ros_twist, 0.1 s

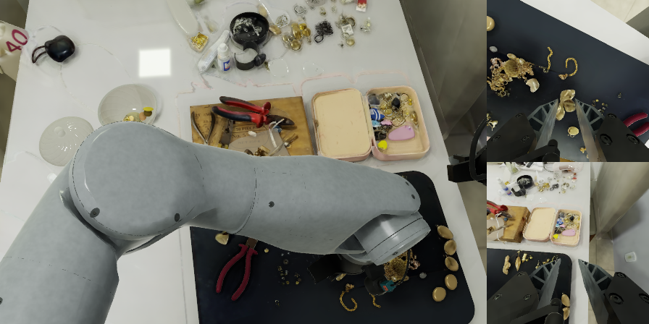R 406 -394 134, 56 7 -83, 12 -99 -1, 28. L 268 -178 44, 0 1 -100, -44 90 1, 27. Camera 99 -6 830, 43 -4 -90, -8 -100 0

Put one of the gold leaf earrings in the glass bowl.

right_twist: {linear: {x: 0.000, y: 0.000, z: 0.000}, angular: {x: 0.00, y: 0.00, z: 0.00}}
right_gripper: {position: 0.028}
left_twist: {linear: {x: 0.014, y: 0.015, z: 0.001}, angular: {x: 0.00, y: 0.00, z: 0.05}}
left_gripper: {position: 0.022}
